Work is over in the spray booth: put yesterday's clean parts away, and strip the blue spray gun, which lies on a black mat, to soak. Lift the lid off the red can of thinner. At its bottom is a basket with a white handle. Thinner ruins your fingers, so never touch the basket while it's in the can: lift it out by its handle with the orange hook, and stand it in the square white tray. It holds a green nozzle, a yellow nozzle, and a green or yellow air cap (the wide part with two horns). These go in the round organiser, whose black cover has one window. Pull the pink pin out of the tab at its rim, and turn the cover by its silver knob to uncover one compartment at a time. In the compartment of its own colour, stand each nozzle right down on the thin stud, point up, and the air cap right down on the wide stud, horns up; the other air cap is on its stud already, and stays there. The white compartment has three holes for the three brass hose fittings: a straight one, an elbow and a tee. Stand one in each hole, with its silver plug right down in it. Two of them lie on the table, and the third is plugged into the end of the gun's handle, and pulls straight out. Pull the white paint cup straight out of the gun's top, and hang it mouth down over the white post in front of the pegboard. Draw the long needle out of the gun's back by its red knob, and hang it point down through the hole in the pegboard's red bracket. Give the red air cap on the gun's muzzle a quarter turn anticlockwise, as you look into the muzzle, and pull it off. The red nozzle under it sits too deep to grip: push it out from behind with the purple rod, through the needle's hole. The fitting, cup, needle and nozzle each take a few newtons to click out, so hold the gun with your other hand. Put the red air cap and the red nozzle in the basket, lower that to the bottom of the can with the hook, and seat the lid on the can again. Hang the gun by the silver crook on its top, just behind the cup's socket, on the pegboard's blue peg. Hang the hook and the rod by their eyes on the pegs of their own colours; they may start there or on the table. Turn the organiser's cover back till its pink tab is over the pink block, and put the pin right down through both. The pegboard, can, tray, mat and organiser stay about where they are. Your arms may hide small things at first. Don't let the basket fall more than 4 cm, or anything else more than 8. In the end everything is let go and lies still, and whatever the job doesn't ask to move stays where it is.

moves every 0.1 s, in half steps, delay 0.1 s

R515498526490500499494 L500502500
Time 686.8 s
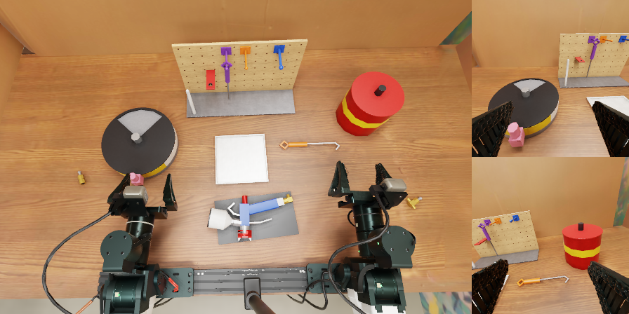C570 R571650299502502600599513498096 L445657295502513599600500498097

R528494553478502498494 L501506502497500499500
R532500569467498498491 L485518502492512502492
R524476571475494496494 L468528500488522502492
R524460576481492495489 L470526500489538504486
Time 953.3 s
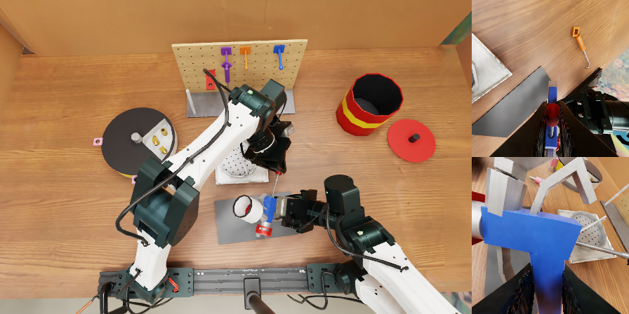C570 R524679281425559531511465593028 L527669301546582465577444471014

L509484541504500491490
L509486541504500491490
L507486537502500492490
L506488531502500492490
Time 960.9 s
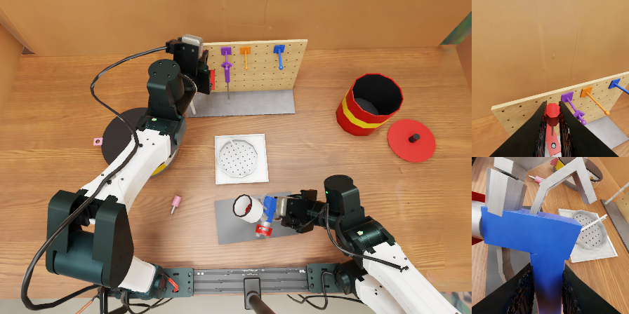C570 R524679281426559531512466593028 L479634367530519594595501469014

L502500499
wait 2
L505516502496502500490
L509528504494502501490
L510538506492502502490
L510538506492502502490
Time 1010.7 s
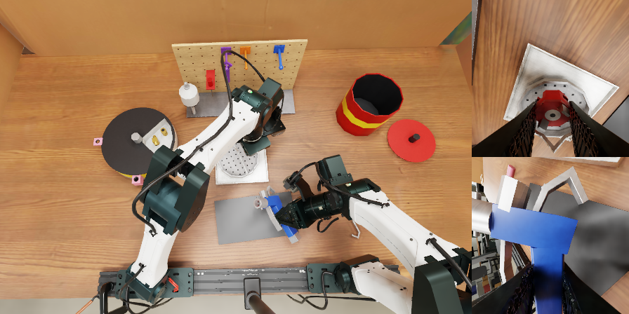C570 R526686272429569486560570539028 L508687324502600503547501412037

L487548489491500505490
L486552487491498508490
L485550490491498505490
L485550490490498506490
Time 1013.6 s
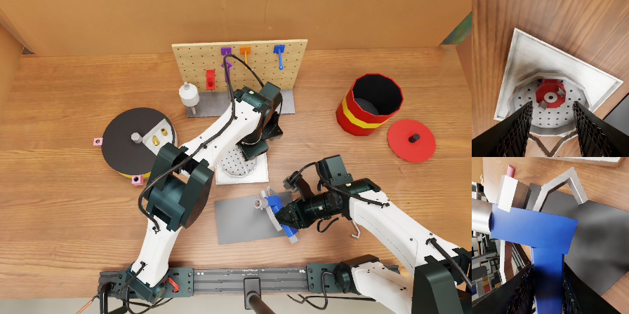C570 R526686272429569486560570539028 L506688322498600496547498412049

L512386516512500493500
L503408526524490486500
L495426537534480479500
L484438537539472476500
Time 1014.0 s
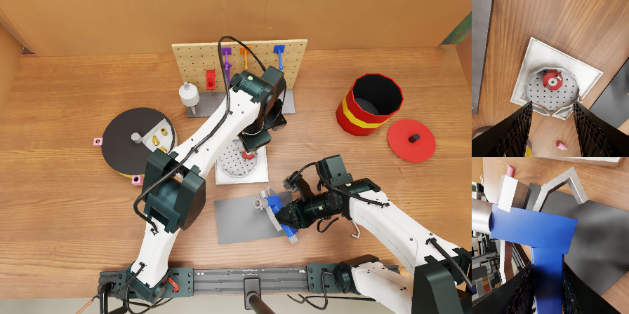C570 R526686272429569486560570539028 L507676324501600501548500412049

L477440533538466478500
L479444532537466479500
L483452530535466480500
L479454532534464479500
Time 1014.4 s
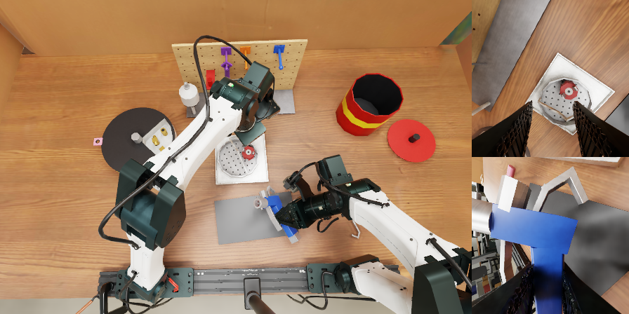C570 R526686272429569486560570539028 L505671331512597522560511421049

L476452532536462478500
L476448534536462478496
L475448533537462479500
L476450534537462477500
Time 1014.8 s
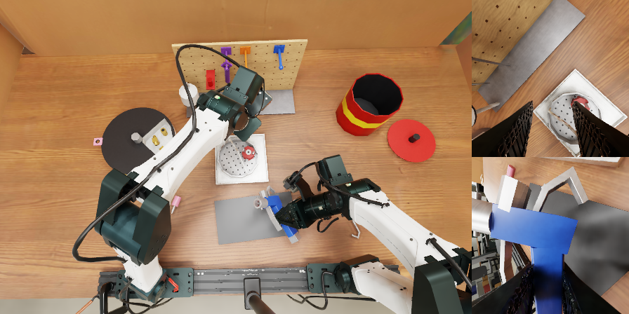C570 R526686272429569486560570539028 L503669338517590541574516434047

L475452533537462477500
L473452534536462478500
L472450532536460478500
L473448534537460477500
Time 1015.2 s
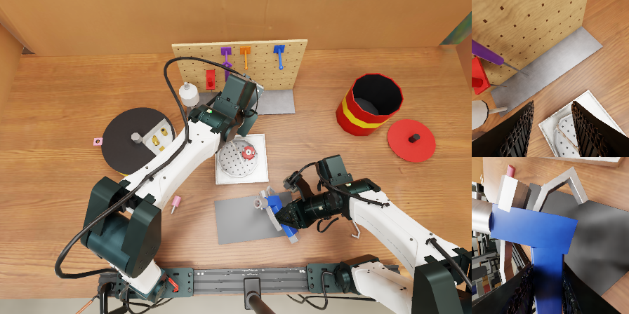C570 R526686272429569486560570539028 L501666345518578560585518451046

L472448532537460477500
L470466533534462479495
L470482533529462479495
L474488519520470487500
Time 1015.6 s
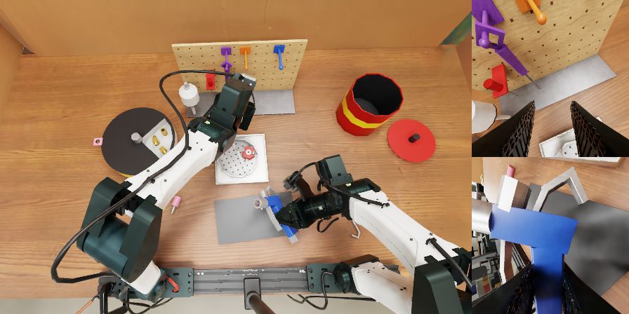C570 R526686272429569486560570539028 L499663351515563577594516469042

L477486520520472487500
L481486524523470485500
L482488526525470484500
L481500520519472485500
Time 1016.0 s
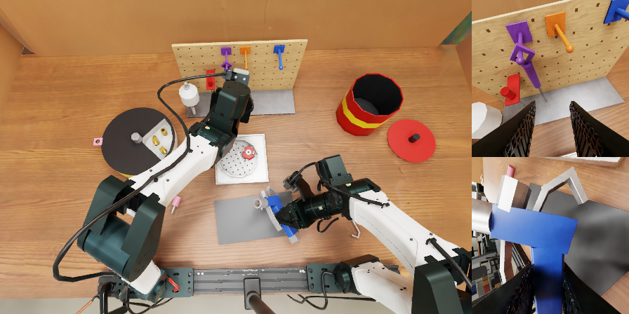C570 R526686272429569486560570539028 L497659356509550586598511483041

L482506512514476488500
L487502510513480490500
L489500509513482490500
L491500509513482490500
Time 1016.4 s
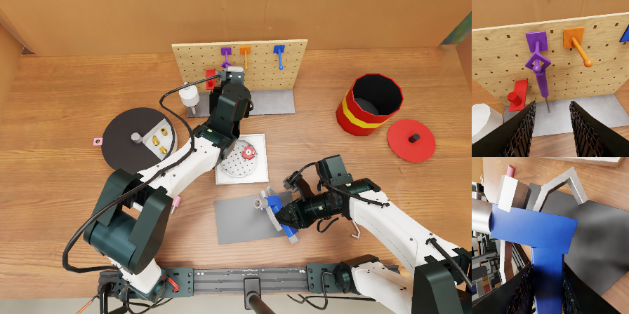C570 R526686272429569486560570539028 L495658360503541591600506494041

L491502509511482491500
L493504504509486492500
L496502500506490494500
L498502497503494496500
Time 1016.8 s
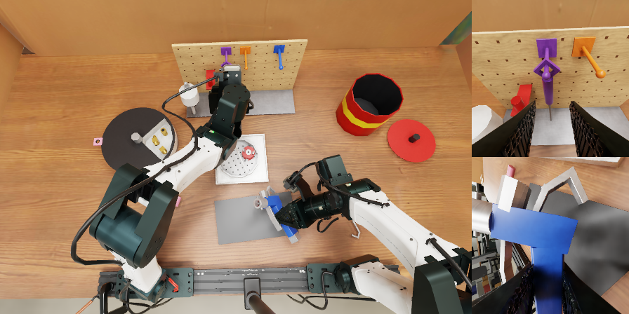C570 R526686272429569486560570539028 L493658362498535594600502501041

L502502495
L504502495
L504502495
L503502496
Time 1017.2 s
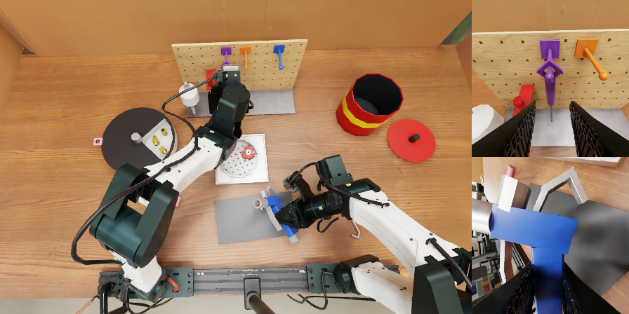C570 R526686272429569486560570539028 L493658362497534594600501503041

L501504497
L503504498
L503502498
L503500498
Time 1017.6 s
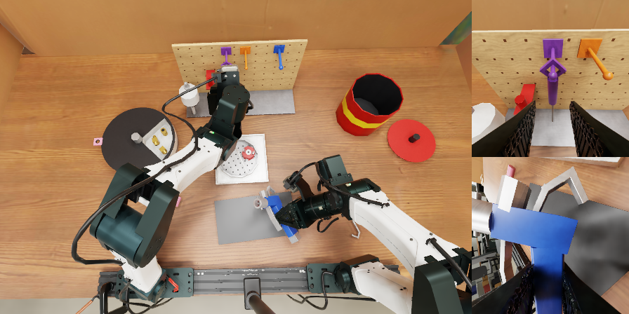C570 R526686272429569486560570539028 L492658362495534594600501505041

L503500498
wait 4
L502484508503500498500
L502470515507500496500
L501474531507502496490
L502478545507504496490
L504484553507504496492
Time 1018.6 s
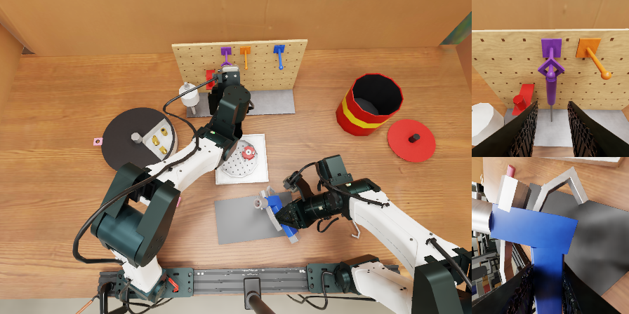C570 R526686272429569486560570539028 L493658363496534594600500504034

L501484555505504497500
L497482552505504497500
L499478547505504497500
L500478537505504497500
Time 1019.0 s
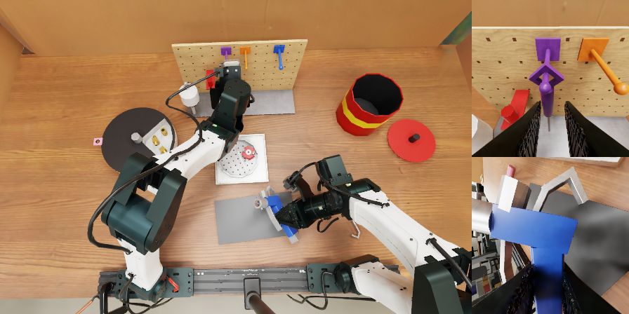C570 R526686272429569486560570539028 L493660369496533594600499504029

L499482526504504500500
L496488518503502501500
L493490516
L492494514500502500500
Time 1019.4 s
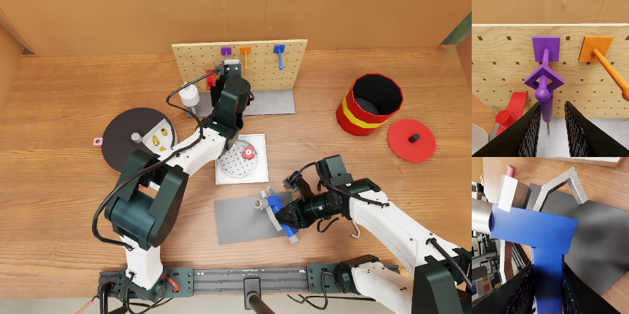C570 R526686272429569486560570539028 L494661370497534594600500504029

L492498511
L492498511
L491498512
L491498512
L491498512
L492498511
L492498511
L494496510
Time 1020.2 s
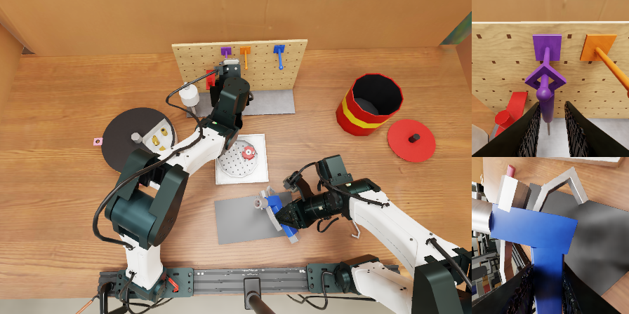C570 R526686272429569486560570539028 L493662370497534594600500504029

L498494508
L503490505
L505490504
L502490503
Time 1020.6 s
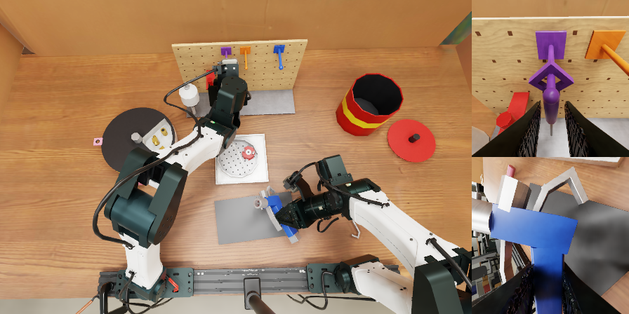C570 R526686272429569486560570539028 L492663371497535594600500503029

L502490503
L501494502
L501496502
hold
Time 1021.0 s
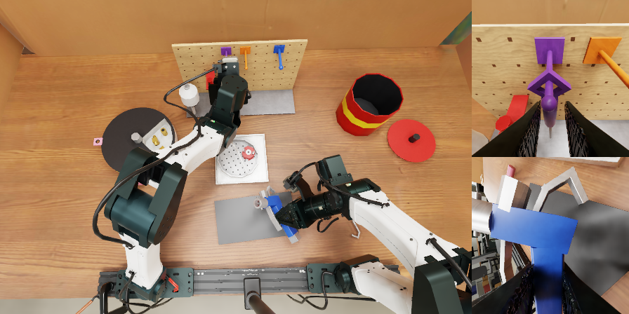C570 R526686272429569486560570539028 L492661371498534594600500503029

hold
L500500500498500501471
L500500500498500501471
L502500499498500501487
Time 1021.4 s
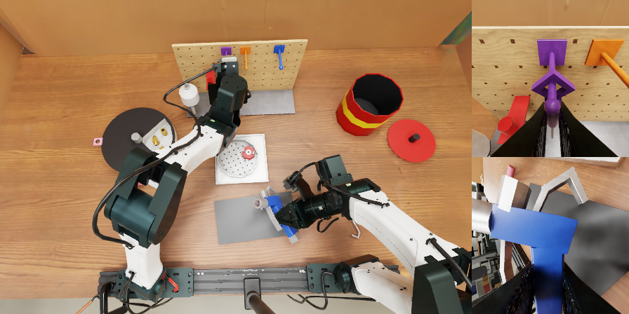C570 R526686272429569486560570539028 L492661372497534594600500504014

L505500497500502500487
L505500497500502500487
L506496494
L509492491498502501490
L506490485
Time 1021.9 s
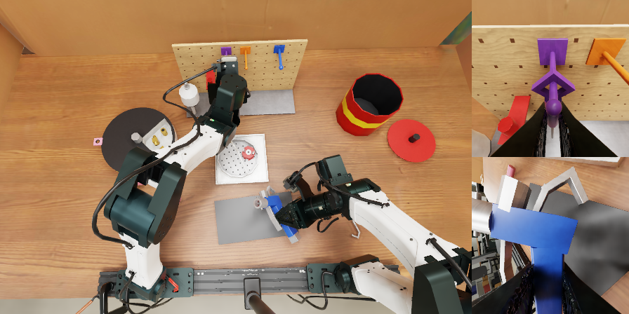C570 R526686272429569486560570539028 L492661372497534594600500503014

L504488482
L504488479502500499490
L505488481
L505490481
L505490481
L505490481
L505490481
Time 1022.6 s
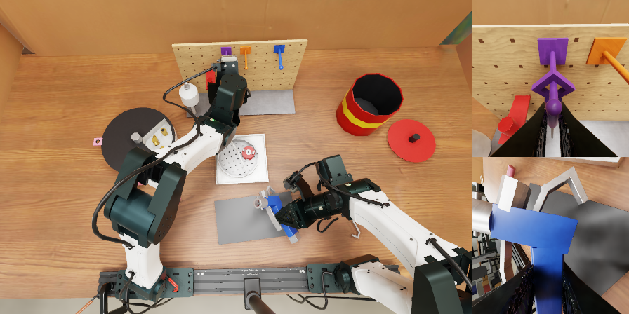C570 R526686272429569486560570539028 L492661372497534594600500503014

L504490482
L505490488
L502492495
L499496498
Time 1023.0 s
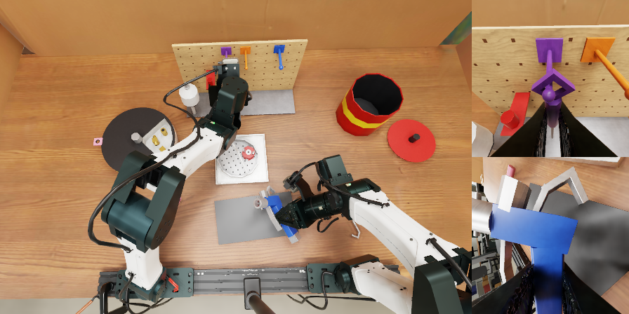C570 R526686272429569486560570539028 L493661369497534594600500503014

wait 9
L497500515
L494502526
L494502535
L500502537
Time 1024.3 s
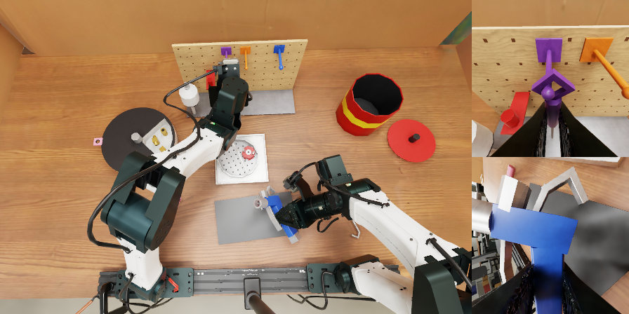C570 R526686272429569486560570539028 L493660369498534594600500503014

L499508526
L499508514
L499508507
L501506502
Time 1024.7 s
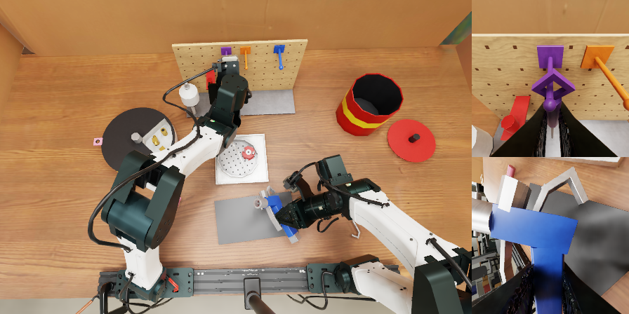C570 R526686272429569486560570539028 L492659371497533594600500503014

L500506496
L497506495
L495504496
L497496499
L498492501
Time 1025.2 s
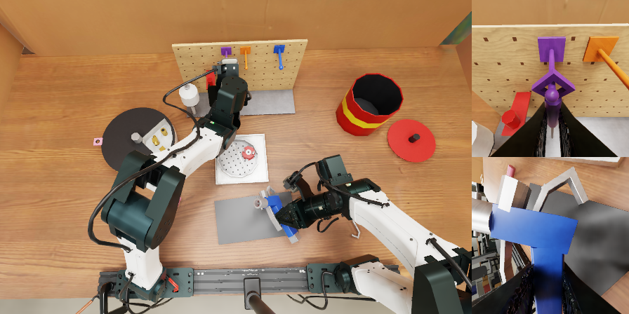C570 R526686272429569486560570539028 L492661370497535594600500503014

L499492503
L499496503
L499496503
L499496503
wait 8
L501496493
L501496486
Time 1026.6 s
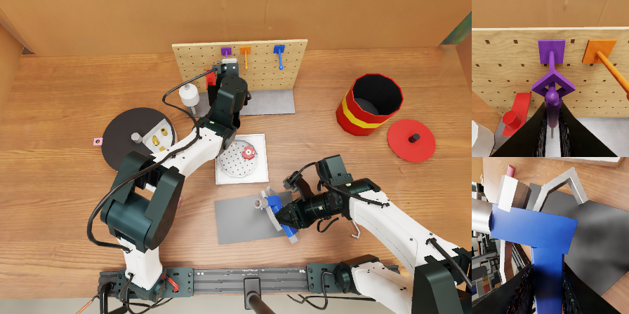C570 R526686272429569486560570539028 L492660370497534594600500503014

L498498480
L498508476
L499510478
L501504477
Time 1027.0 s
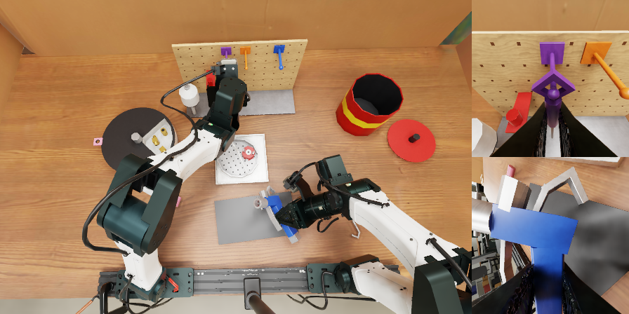C570 R526686272429569486560570539028 L492659368498534594600500502014

L499504478
L499504478
L499506482
L498512488
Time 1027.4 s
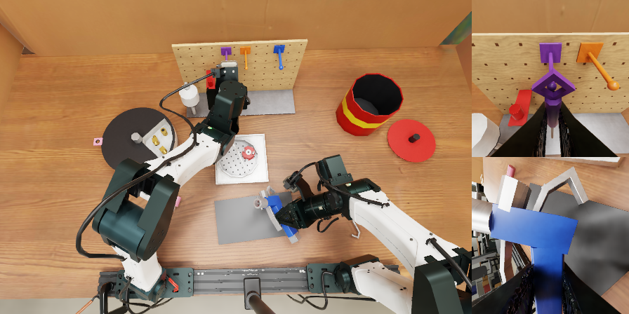C570 R526686272429569486560570539028 L492658365499533594600499501014

L495516491
L493516492497496504490
L493516492497496504490
L495516491
L496514493
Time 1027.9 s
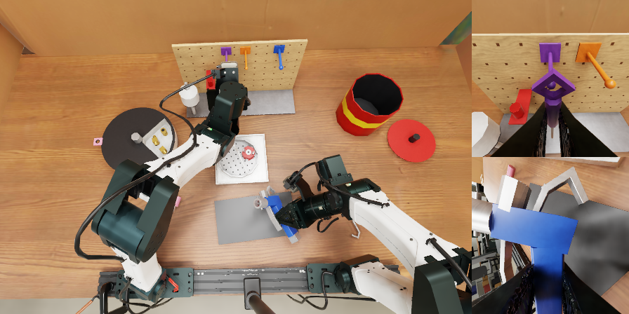C570 R526686272429569486560570539028 L492658365499533594600499501014

L498508497
L497506499
L497504499
L500504500
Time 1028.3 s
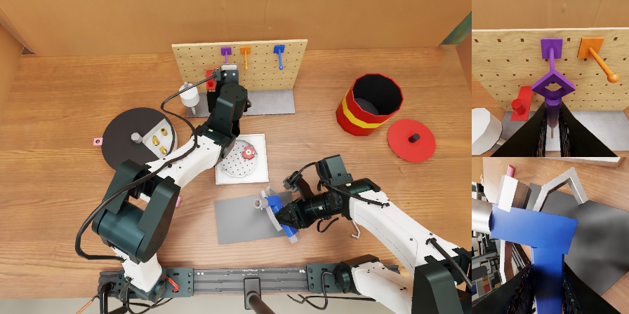C570 R526686272429569486560570539028 L492659364498534594600500502014

L500504500
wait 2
R495494507503500501490
R491486517507498501490
R485480527519494501490
R481476536531490501490
R478476538540484498490
R480474541548482496490
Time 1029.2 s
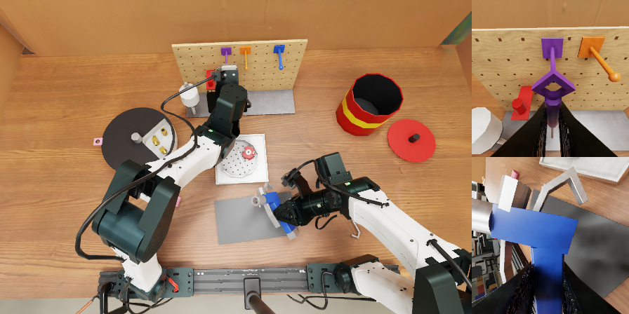C570 R525684275428569489558568546028 L492659364497534594600501503013

R480472546554480495490
R480472546556480494490
R480472546556480494490
R479472548558480493490
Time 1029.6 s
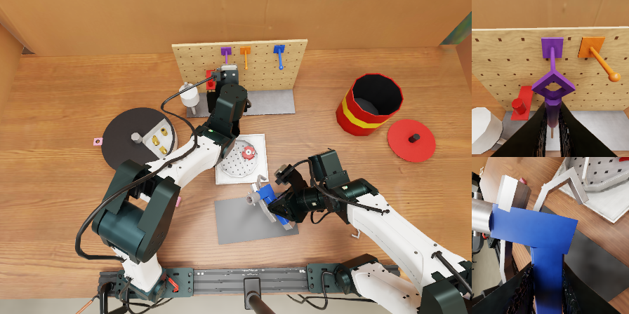C570 R521682280429570499553554565028 L492659364497534594600501503013

R480472550558480493490
R480470550558480493490
R480468550558480493490
R480466550561480494490
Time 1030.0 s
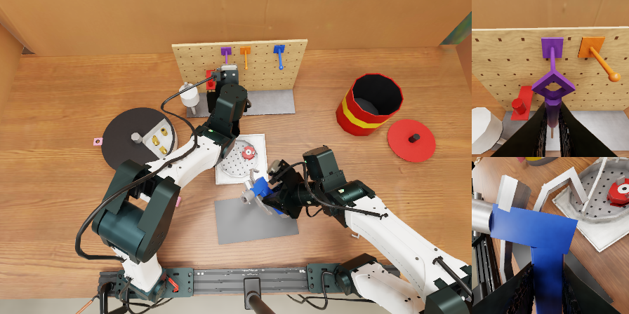C570 R518680286430570509546535582028 L492659364497534594600501503013

R484486541554480490490 L502502478
R489508529546480488490 L502502458
R488510527545482486490 L501482440500504500490
R488510527545482486490 L499446436504506495490
